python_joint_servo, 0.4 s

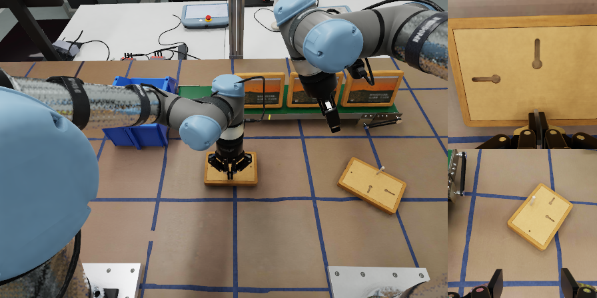R joints 102 -83 101 -93 -115 104, 441 -264 224, -18 -45 -87, -98 1 20, 61. L joints -117 -113 -109 -58 86 -26, 377 8 48, -20 0 -98, 0 -100 0, 7. Camera 3 -7 746, 56 4 -83, 2 -100 -4
right.servo_j([1.781, -1.446, 1.767, -1.624, -2.005, 1.811])
right.gripper.move(0.061)
left.servo_j([-2.049, -1.979, -1.910, -1.016, 1.506, -0.456])
left.gripper.move(0.007)

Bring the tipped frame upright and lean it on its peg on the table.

right.servo_j([1.889, -1.301, 1.625, -1.489, -1.947, 1.908])
left.servo_j([-2.172, -1.843, -2.183, -0.533, 1.700, -0.572])
left.gripper.move(0.000)
